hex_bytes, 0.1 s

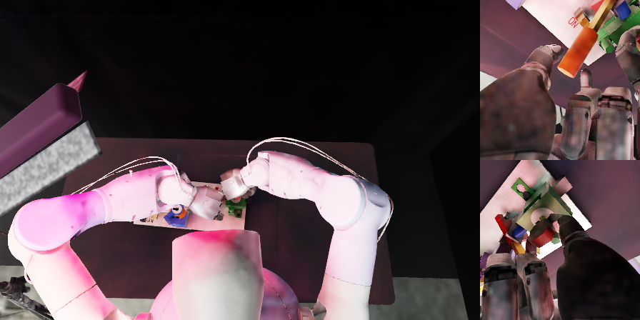R -19 1099 360, 1 98 19, 100 0 -4, 30, tips -52 -70 199, -49 -109 200, -28 -74 101, -8 -76 93, 11 -84 84. L -104 1057 290, 1 98 21, 100 1 -9, 36, tips -50 73 196, -49 120 196, -28 79 96, -7 80 91, 12 87 82. Camera 1201, 0 91 41, 100 0 0

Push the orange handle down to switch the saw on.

800800800800800800FFF8008008008008008008008008008008008008008008007F3804811800800800A48800800800800800800800800800800800800800800800
